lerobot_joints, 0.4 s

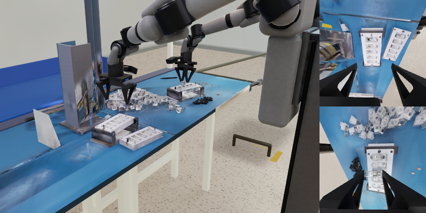R joints -53 32 -54 -53 2 21 -73, 520 -253 94, -12 26 -96, 94 -29 -20, 44. L joints -51 48 -57 -92 -13 37 -71, 491 249 146, 0 0 -100, -99 -12 0, 89. Camera -277 1014 537, 56 -75 -36, -80 -60 1
{"right_j1.pos": -52.8, "right_j2.pos": 31.7, "right_j3.pos": -54.4, "right_j4.pos": -52.8, "right_j5.pos": 1.9, "right_j6.pos": 21.1, "right_j7.pos": -72.5, "right_grip.pos": 48, "left_j1.pos": -51.0, "left_j2.pos": 48.0, "left_j3.pos": -57.1, "left_j4.pos": -92.4, "left_j5.pos": -12.6, "left_j6.pos": 37.1, "left_j7.pos": -70.9, "left_grip.pos": 99}

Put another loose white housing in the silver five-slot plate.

{"right_j1.pos": -52.2, "right_j2.pos": 29.1, "right_j3.pos": -52.2, "right_j4.pos": -49.3, "right_j5.pos": -0.8, "right_j6.pos": 19.0, "right_j7.pos": -73.0, "right_grip.pos": 36, "left_j1.pos": -51.0, "left_j2.pos": 48.0, "left_j3.pos": -57.1, "left_j4.pos": -92.4, "left_j5.pos": -12.6, "left_j6.pos": 37.1, "left_j7.pos": -70.9, "left_grip.pos": 99}
